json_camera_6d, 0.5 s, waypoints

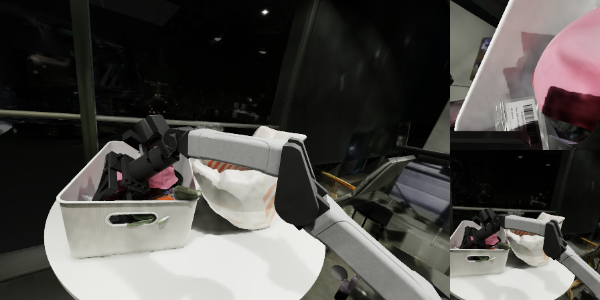R -273 133 412, -85 52 6, 34 47 81, 63. Camera 415, 18 -94 -30
{"arm": {"position": [-0.273, 0.133, 0.412], "rotation": [-0.394, -0.714, 0.579, 0.343, 0.470, 0.813], "gripper": 0.063}}

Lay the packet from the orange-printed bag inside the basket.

{"arm": {"position": [-0.273, 0.143, 0.426], "rotation": [-0.290, -0.720, 0.631, 0.540, 0.421, 0.729], "gripper": 0.057}}
